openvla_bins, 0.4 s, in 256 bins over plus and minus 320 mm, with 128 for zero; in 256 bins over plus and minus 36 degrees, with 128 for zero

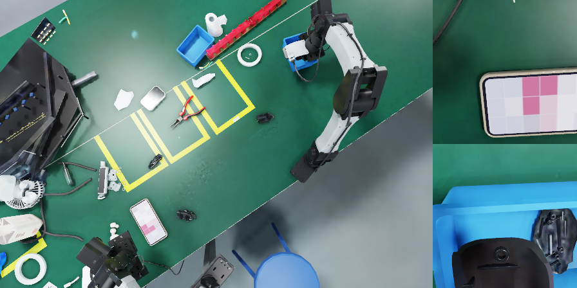R 343 -357 996, -2 1 100, -35 -94 0, 34. L -273 357 825, -10 19 98, -49 -86 12, 97. Camera 1025, 1 -15 -99

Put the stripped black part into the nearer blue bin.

131 128 146 109 129 131 0 128 128 128 128 128 128 251
